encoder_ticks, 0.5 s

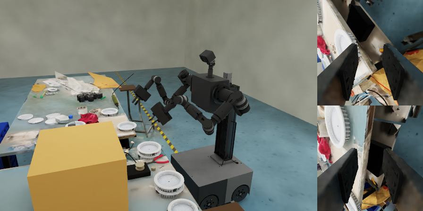R joints 143 -96 91 103 -3 -111 -95, 595 -433 80, 70 6 -71, -71 -7 -70, 27. L joints -142 -85 150 -94 -39 69 75, 600 44 84, 41 -58 -70, -41 57 -71, 26. Torso joints 433. Base. Head 0 34. Camera 1199 1619 828, -36 -87 -34, -92 38 0
3673,954,3078,3217,2012,786,967,27,431,1080,3757,978,1605,2833,2897,26,433,0,0,2048,2048,2434

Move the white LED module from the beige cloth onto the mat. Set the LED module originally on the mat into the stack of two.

3673,954,3078,3217,2012,786,966,26,431,1080,3757,978,1605,2833,2897,26,433,24,-2,2048,2048,2434
